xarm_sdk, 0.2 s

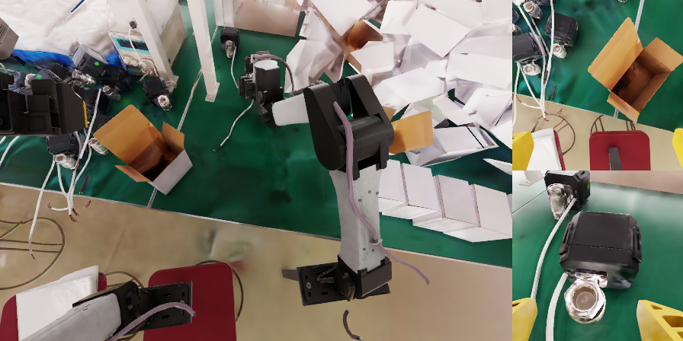R 617 -89 54, 93 7 -36, 8 -100 -1, 68. L 276 273 305, 46 1 -89, -1 -100 -1, 94. Camera 55 2 553, 41 -10 -91, -12 -99 5
right.set_servo_cartesian([617.4, -88.7, 53.6, -178.7, -69.0, 3.2])
right.set_gripper_position(611)
left.set_servo_cartesian([276.4, 272.9, 305.2, -179.0, -27.5, -1.3])
left.set_gripper_position(850)

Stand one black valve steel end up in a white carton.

right.set_servo_cartesian([634.7, -87.8, 34.5, -178.7, -68.5, 0.2])
right.set_gripper_position(614)
left.set_servo_cartesian([276.4, 272.9, 305.3, -179.0, -27.5, -1.3])
